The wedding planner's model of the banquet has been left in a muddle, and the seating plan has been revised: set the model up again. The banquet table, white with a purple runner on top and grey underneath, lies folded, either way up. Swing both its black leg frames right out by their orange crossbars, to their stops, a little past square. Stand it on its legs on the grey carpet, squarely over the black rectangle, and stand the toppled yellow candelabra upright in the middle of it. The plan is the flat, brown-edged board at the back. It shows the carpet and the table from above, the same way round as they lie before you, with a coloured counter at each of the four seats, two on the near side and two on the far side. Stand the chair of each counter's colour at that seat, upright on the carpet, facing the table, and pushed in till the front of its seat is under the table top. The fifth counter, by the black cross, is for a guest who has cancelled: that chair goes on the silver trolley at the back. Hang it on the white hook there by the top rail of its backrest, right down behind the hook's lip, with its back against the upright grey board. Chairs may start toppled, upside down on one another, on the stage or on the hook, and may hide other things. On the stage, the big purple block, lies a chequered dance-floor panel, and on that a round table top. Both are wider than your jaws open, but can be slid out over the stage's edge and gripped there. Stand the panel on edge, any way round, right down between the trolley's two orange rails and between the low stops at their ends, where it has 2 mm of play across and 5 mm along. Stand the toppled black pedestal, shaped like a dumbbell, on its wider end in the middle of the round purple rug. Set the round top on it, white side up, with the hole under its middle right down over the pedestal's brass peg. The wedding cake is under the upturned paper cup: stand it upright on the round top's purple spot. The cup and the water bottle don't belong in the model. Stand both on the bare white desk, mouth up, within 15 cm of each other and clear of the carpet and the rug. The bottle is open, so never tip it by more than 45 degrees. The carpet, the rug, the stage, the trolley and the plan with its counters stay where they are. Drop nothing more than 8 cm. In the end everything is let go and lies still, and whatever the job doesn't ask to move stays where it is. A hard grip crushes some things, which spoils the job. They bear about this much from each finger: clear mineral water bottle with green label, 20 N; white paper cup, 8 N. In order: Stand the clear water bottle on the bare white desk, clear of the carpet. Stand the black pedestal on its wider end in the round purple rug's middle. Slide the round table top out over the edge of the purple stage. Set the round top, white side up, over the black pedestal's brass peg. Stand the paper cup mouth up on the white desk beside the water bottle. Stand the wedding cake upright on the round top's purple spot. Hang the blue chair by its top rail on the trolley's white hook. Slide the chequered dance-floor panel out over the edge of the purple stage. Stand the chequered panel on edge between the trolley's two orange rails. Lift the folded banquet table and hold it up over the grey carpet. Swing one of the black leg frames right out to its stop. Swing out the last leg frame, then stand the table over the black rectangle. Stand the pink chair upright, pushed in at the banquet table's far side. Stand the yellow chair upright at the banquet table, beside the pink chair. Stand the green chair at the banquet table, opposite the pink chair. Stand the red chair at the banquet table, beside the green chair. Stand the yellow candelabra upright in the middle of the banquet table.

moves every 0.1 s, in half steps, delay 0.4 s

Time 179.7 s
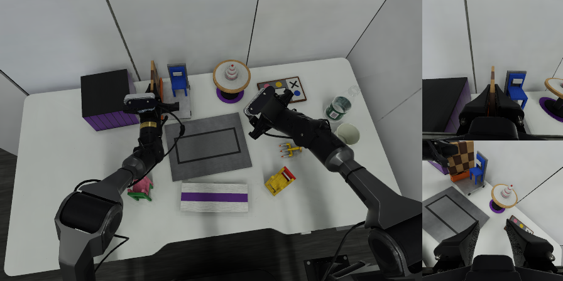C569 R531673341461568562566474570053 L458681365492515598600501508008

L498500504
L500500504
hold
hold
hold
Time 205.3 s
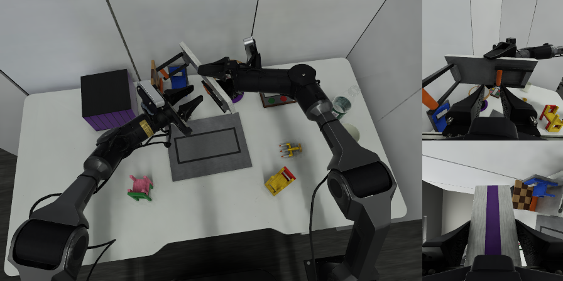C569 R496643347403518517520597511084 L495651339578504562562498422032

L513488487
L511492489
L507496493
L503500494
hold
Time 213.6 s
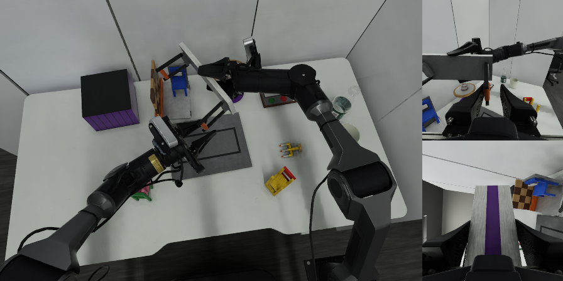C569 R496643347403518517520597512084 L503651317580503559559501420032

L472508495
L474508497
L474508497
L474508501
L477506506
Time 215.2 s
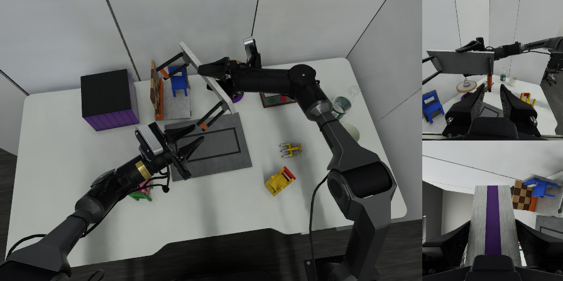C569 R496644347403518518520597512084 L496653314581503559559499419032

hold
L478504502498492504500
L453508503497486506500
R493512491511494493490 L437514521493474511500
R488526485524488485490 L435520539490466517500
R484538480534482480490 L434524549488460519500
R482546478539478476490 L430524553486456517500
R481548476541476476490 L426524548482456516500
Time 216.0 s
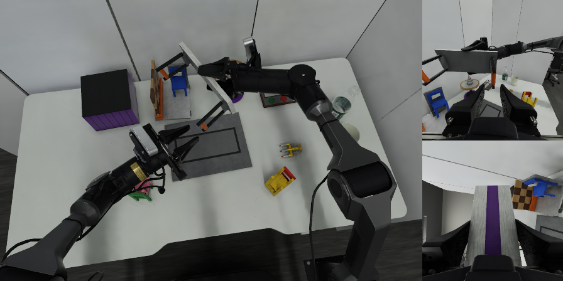C569 R496643347403518517520597512084 L491653314578505562562499422032

R481546474541476476490 L423524544480456516500
R485542474541476476490 L422526536478456514500
R485542476541476476490 L420522531478456514500
R486544476541474476490 L419522525479458512500
R488546477541472478490 L420522517477460512500
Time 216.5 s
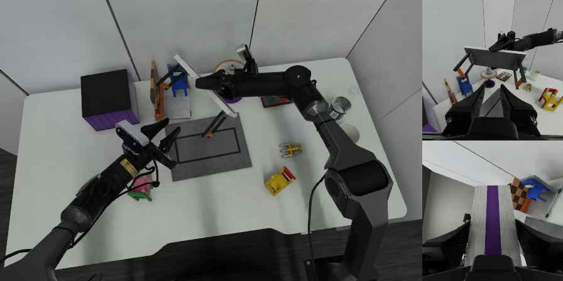C569 R495650345404526512528591530084 L480658321561518577578502438032

R490544477541472478490 L422522510475460509500
R490544479540472480490 L423522502473462509500
R490542479540472480490 L426524492471464507500
R492544479540470480490 L430526482469464507500
R494544479538470480490 L432526474467466504500
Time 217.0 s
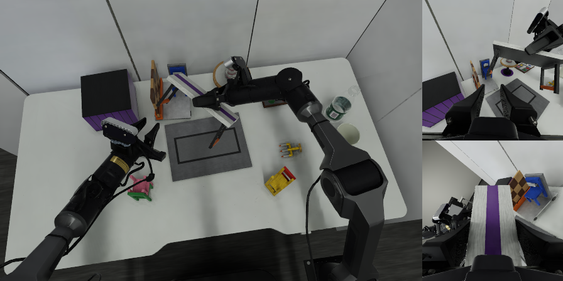C569 R493659339408538504533573559084 L462666325533538587593504463032

R494544479538468480490 L437528467467466504500
R496542481538468482490 L444528458466468502500
R496542481538468482490 L449528452464468502500
R498542482536466482490 L465514468475478503500
R500542484536466482490 L484502484488490501500
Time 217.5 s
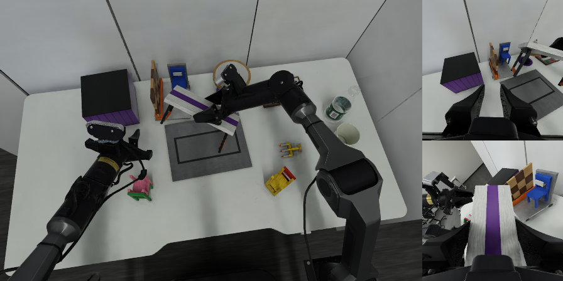C569 R493667335413549498528552581084 L448672321510558581599504485032

R500542484536466482490 L496494498
R502542484536466484490 L502490502
R502542486536464484490 L502490502
R502542486534464484490 L502490502
R501532490523474488490 L502492502
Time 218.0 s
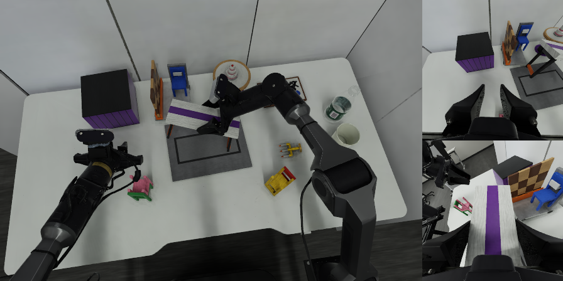C569 R494674332419558493515532594084 L439677313496571570600505500032

R501528490517480492490 L502496502
R499524492513484493490
R499526492511486493490
R499530490509486493490
R499530488507488495490
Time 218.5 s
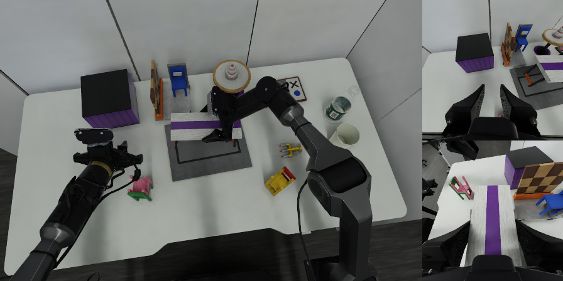C569 R495682329427568489495511599084 L440676314497571570600505500032

R499528488507488495490
R499530488507488495490
R499526490505490494490
R497520492503494494490
R499516494502496496490
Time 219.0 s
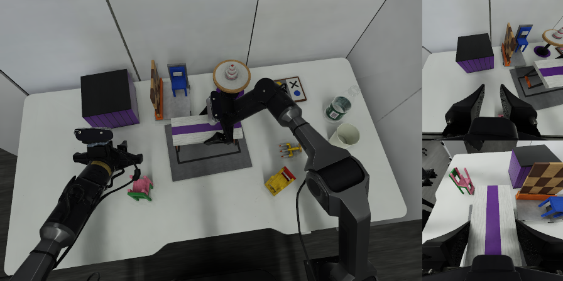C569 R496685328429570488489505599084 L440676314497571570600505500032

R497514494
R496512496
R496510496
R498510498
R500508500
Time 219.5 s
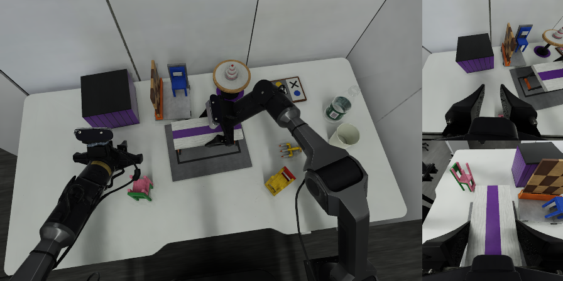C569 R496687327431571486485504599084 L440676314497571570600505500032

R500506502
hold
hold
hold
hold
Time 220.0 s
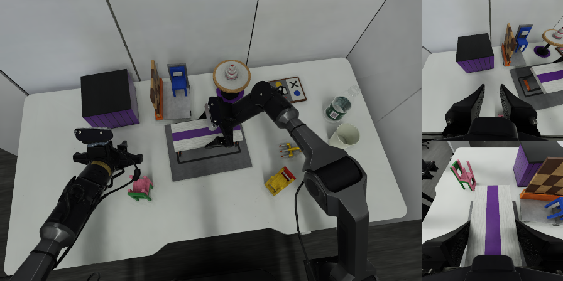C569 R496688326431571486483503599084 L440676314497571570600505500032

R500506500
R500512500
R500518500
R500520500
R498518500
R498516502500500500490
R498508502
R496502500
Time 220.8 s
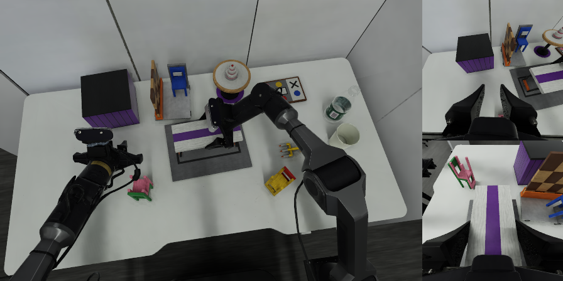C569 R496691327432572486483503599084 L440676314497571570600505500032

hold
hold
R498500500500500502517
R498500500500500502517
R498500500500500502512
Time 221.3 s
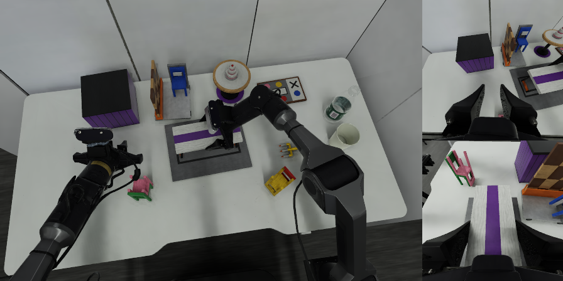C569 R496693327433573486483503598084 L440676314497571570600505500032

hold
hold
hold
hold
R518488504 L511508473492500499500
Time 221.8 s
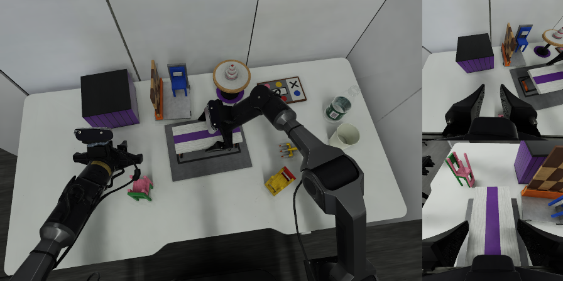C569 R495693327432572487483502598099 L440676314497571570600505500032

R533474508500500498500 L524514444482502500500
R534472506 L522516442482502500500
R528476505 L524520432478500500534
R518484504 L524524424476500499534
R512490501 L528526413472500499521
R510492503 L517520435480498498500
R530472497501506494500 L518534442480498498500
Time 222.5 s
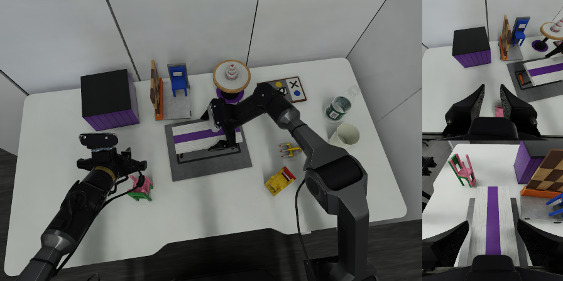C569 R498691327432572486483502598099 L443677308498576565600505499038

R551452490501512490500 L522548442478498498500
R549454489501512492500 L520546450480498498500
R556460484501516488500 L510530467486498498500
R563466477502520482500 L502516482492498499500
R565468477504522480500 L499512488
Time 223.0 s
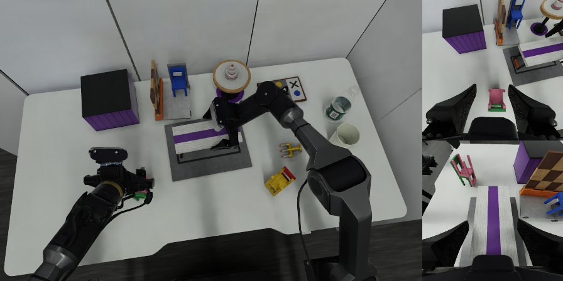C569 R500688327432573487483502599099 L448681295498584554600505496065

R560474507511528477500 L497512490
R553484534517532476500 L497510492
R546490553519534476500 L497510492
R540492557518532480500 L497508492
R530490554518526484500 L497506494
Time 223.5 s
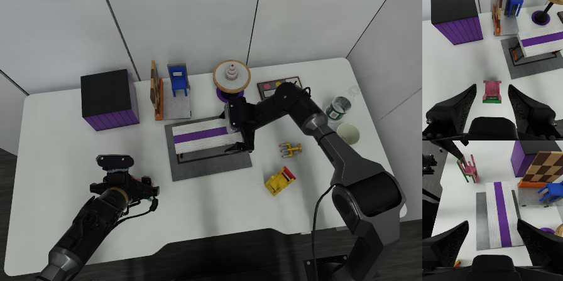C569 R511679322439579495493501600099 L451684291499587549600504496065

R518488540515518492500 L498504498
R515480532515514494500
R513476526513514495500
R514476522513514495500
R514476522513512495500
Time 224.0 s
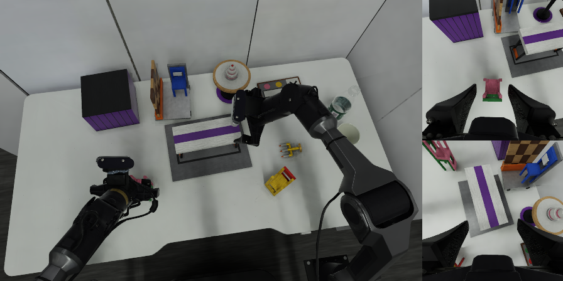C569 R520678330452587514512490599099 L450685289499588548600504496065

R512478519512510497500
R512482517510510497500
R510484517510510497500
R510486515508510497500
R507490511506506497500
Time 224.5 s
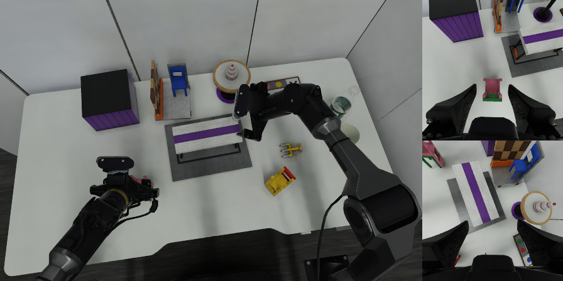C569 R523675334457587523519483597099 L450685289499588547600504496065

R503494506504504498500
R500496504
R500496504
R500496504
R500496504
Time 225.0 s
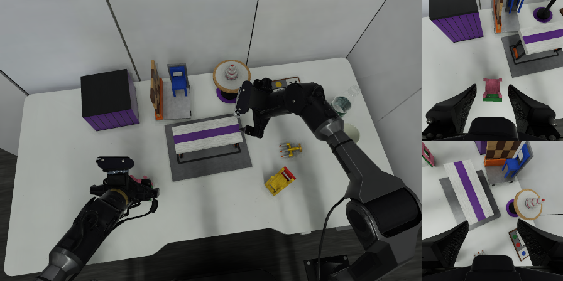C569 R525673337459587529523479595099 L450685289499588547600504496065

R500496502
hold
hold
hold
hold
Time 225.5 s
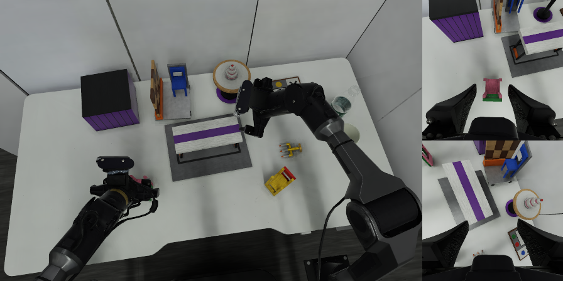C569 R525673337460587530523478595099 L450685289499588547600504496065

L499518510
L500534520500498500500
L501544526
L499542528
L499534524
L498528520
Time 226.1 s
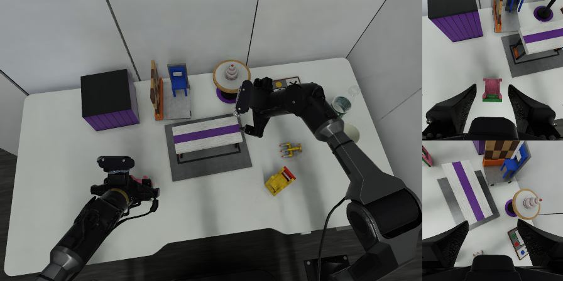C569 R525673337460586531524478594099 L451687290499588547600503496065

L498516514
L497508508
L498502504
hold
hold
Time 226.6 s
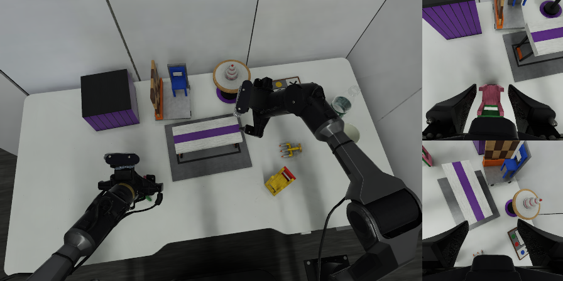C569 R525673337460586531524478594099 L451694294499589546600503498065

hold
L498500502502500500494
L498500500500500500494
L498500500500500498488
L500500500500500500488
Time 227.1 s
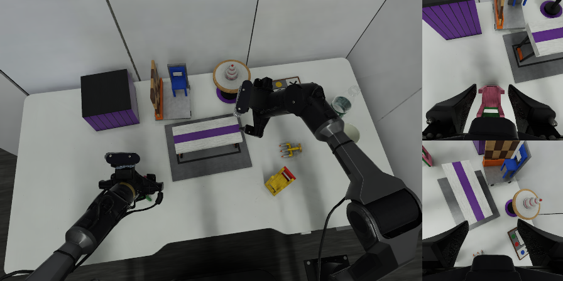C569 R525673337460586531524478594099 L451695295499588547600503498065

L500500500500500500488
L502500498500500500488
L502500498500500500488
L502500498500500500488
L500500500500500500494
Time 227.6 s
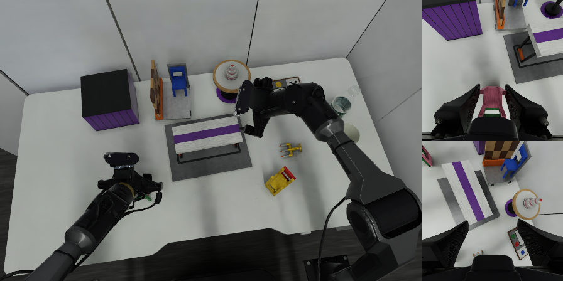C569 R525673337460586531524478594099 L450695295498588547600503498049

L500500500500500500494
L500474498500500500494
L500450498500500500504
L500420500
L502398502
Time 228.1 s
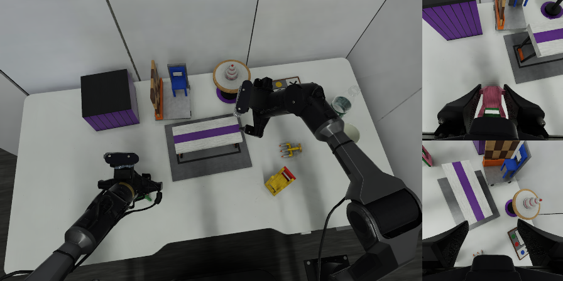C569 R525673337460586531524478594099 L450695295498588547600503498045

L504422500
L504456498
L504480498
L504486500
L504484502
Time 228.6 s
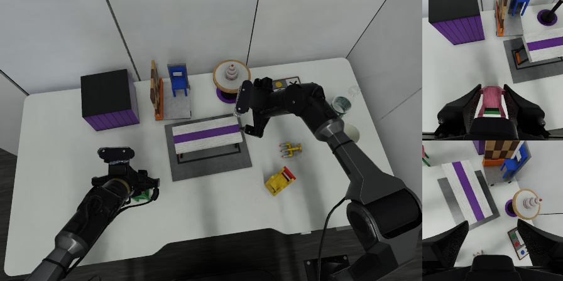C569 R525673337460586531524478594099 L450685295497588547600504499045

L506484503
L504486502
L502492500
hold
hold
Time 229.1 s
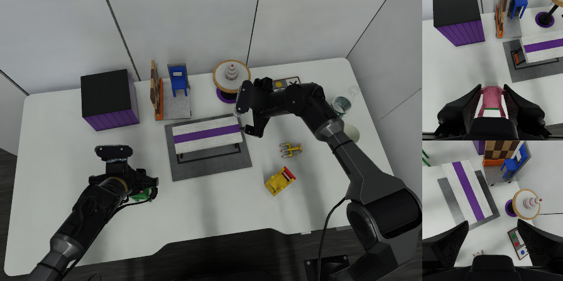C569 R525673337460586531524478594099 L450682295498589546600504498045

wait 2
R496500496491510509500 L509478513507496493500
R491498491484518518500 L517458526512492485500
R485498486477524526500 L528446541521486476500
R482496484473526529500 L535446548525482471500
R484494484470528531500 L540454553526482465500
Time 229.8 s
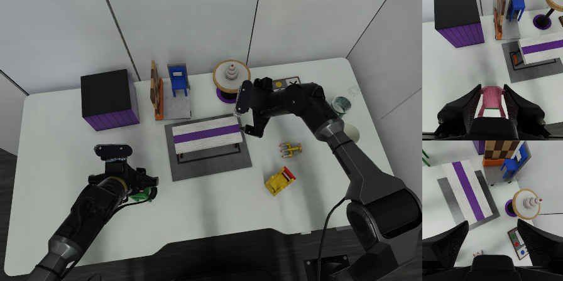C569 R525673337460586531524478594099 L450681295498588547600503498045

R484494484468528531500 L542456555526482461500
R484494484468528531500 L542464553524482460500
R483492486468528531500 L543472551523480458500
R483490486469528529500 L543480547519482458500
R483486488469526529500 L541484545517484458500
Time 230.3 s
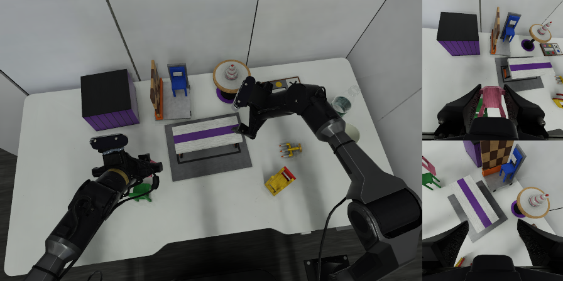C569 R521672335451583526541496591099 L457671303507580559599487506045

R485484488469526529500 L538490540515484457500
R485484490468526531500 L538494536513484455500
R487482491468526531500 L537502532511484455500
R485480490468524531500 L535506528509486457500
R487478493468524531500 L534510524507488456500
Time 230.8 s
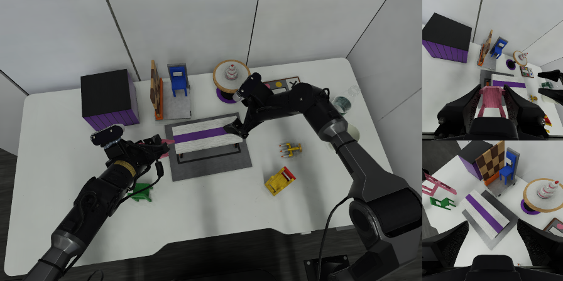C569 R517670333441578521555520581099 L465665312518568571591461514045

R487476494468524531500 L534512522507488456500
R489476495466522531500 L530512519507488456500
R488474497466522531500 L526510519507486456500
R490472497466522531494 L522508519505486454500
R490472497466522531494 L520508516505488454500
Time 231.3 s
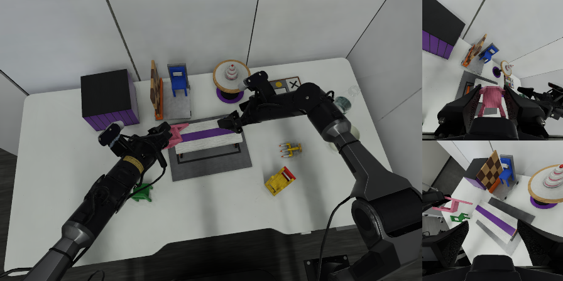C569 R513666331429568518562548561099 L473662319530553579570431520045

R490472497466520531488 L519506512503490452500
R492470499466520531488 L519506510503492452500
R494468501466518531488 L519504508503492452500
R494466501466518531488 L519502506505494454500
R496464504466518531488 L517500506505496454500
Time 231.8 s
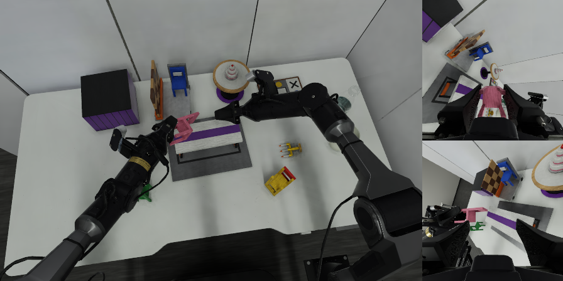C569 R511661331420557517559571538092 L479661323537539584543412522045

R496464504466518533490 L513498506505496452500
R497464506466518533495 L510494503503496452500
R497462508466518533500 L510492499505496452500
R493470507473512527500 L508494499504498462500
R489478507482508520500 L504498498503498470500
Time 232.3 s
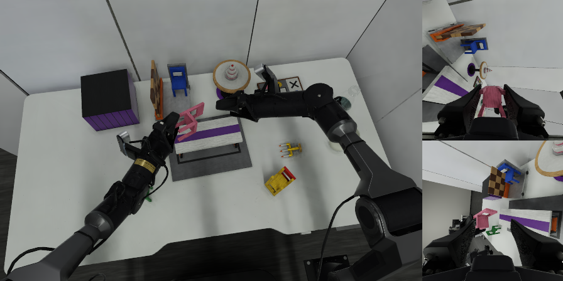C569 R509655332413545518548587512070 L482659325542523588511403520045

R485486504488504515500 L502502498500500478500
R483492504489502513500 L500504498500500482500
R481496506489502511500 L500506498500500484500
R481498506489502511500 L502508498502500484500
R485496506493502507500 L502510498501500490500
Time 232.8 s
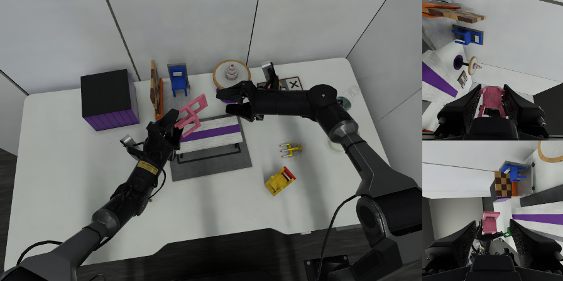C569 R508650334408534521533594491067 L484655326544508589485403517045

R491496507497500506500 L500512498499500494500
R495496506 L498512498
R495496506 L498512498
R495496506 L500512498
R495496506 L500510498
